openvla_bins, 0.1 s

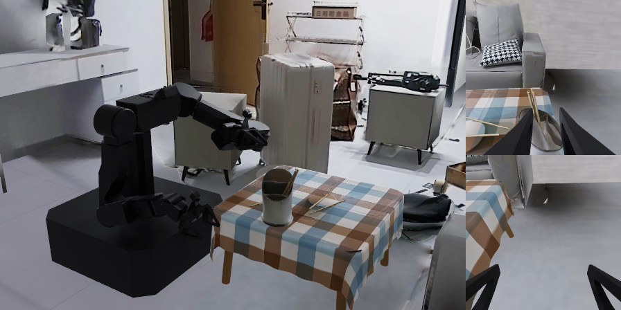R -83 258 1641, 79 51 -35, -55 31 -77, 99. L 107 -41 1759, 74 31 -59, -66 17 -73, 29. Base. Camera 845, 0 -94 -34

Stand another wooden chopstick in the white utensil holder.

done
